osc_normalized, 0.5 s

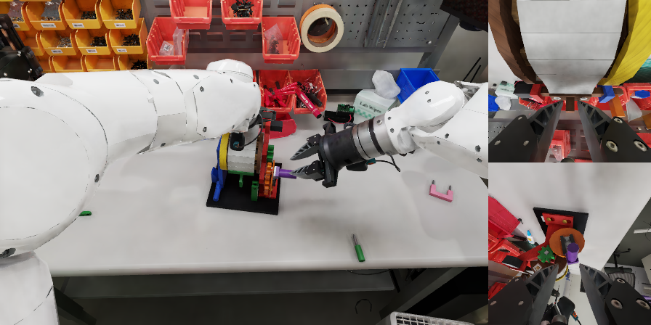R 530 -27 186, 18 70 -69, -98 5 -20, 34. L 663 91 206, 71 -3 -70, 4 100 0, 23. Camera 85 38 672, 67 7 -74, 10 -99 0

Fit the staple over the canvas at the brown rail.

[0.000, 0.000, 0.000, 0.000, 0.000, 0.000, 0.21, -0.185, 0.002, 0.203, 0.000, -0.018, 0.000, 0.46]
